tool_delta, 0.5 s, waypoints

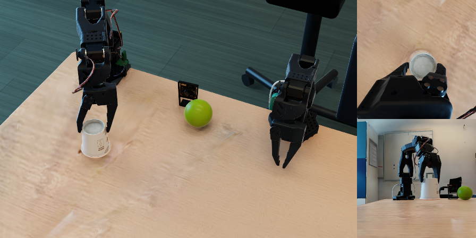R -160 854 885, 4 94 -34, -99 0 -11, 47. Camera 933, 0 68 73, 100 0 0

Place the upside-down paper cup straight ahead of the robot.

R480558493491500524496
